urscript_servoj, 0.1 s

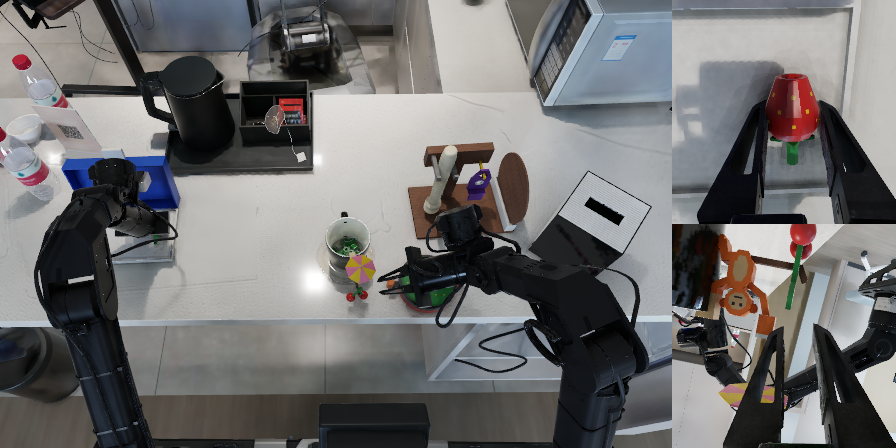R joints 22 118 -66 5 50 110, 323 -58 103, -1 83 -55, -96 -17 -24, 18. L joints 12 136 -101 34 -6 8, 474 418 26, 31 -2 -95, 5 -100 4, 29. Camera 2 28 918, 48 1 -88, 1 -100 0
servoj([0.3904, 2.0602, -1.1463, 0.0892, 0.8677, 1.9236]) # right
rq_move(211) # right
servoj([0.2117, 2.3807, -1.7590, 0.5988, -0.1046, 0.1470]) # left
rq_move(182) # left

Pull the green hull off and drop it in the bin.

servoj([0.4078, 2.0004, -1.0674, -0.0154, 0.7293, 1.9685]) # right
rq_move(201) # right
servoj([0.2069, 2.3668, -1.8520, 0.7040, -0.1025, 0.1430]) # left
rq_move(190) # left
